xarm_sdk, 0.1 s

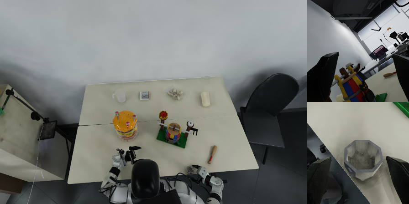R 134 -266 21, 55 72 -43, 79 -61 -1, 66. L 204 36 186, -10 -85 51, -74 -27 -61, 66. Camera -106 -13 1159, 57 -3 -82, -5 -100 0
right.set_servo_cartesian([133.6, -265.7, 21.3, -179.1, -64.7, 51.8])
right.set_gripper_position(686)
left.set_servo_cartesian([203.9, 36.4, 186.4, -50.1, -37.4, 146.2])
left.set_gripper_position(690)

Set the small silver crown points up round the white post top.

right.set_gripper_position(649)
left.set_servo_cartesian([203.7, 36.2, 186.4, -50.0, -37.4, 146.1])
